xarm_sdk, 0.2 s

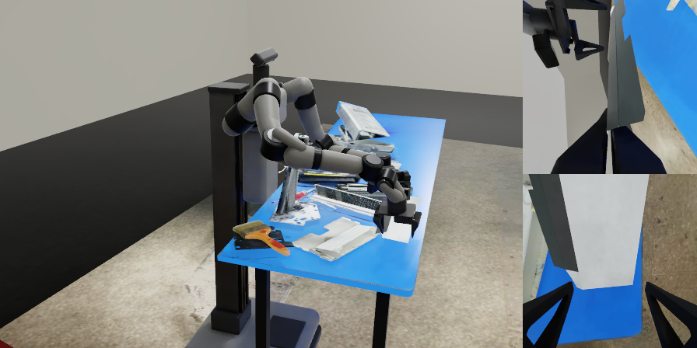R 568 -268 90, 8 25 -96, 99 -9 5, 88. L 575 -67 123, 45 -86 -26, -4 27 -96, 2. Base. Camera 664 -1829 830, -31 89 -34, 94 33 0
right.set_servo_cartesian([568.0, -267.9, 90.1, 176.7, -14.9, 85.7])
right.set_gripper_position(832)
left.set_servo_cartesian([574.8, -67.4, 123.2, -105.1, 5.1, -153.7])
left.set_gripper_position(20)
base.move(0.0, 0.0, 0.0)

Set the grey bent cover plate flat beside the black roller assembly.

right.set_servo_cartesian([568.0, -269.4, 91.5, 176.6, -15.1, 85.9])
right.set_gripper_position(850)
left.set_servo_cartesian([574.0, -65.9, 123.4, -104.9, 4.5, -153.7])
left.set_gripper_position(0)
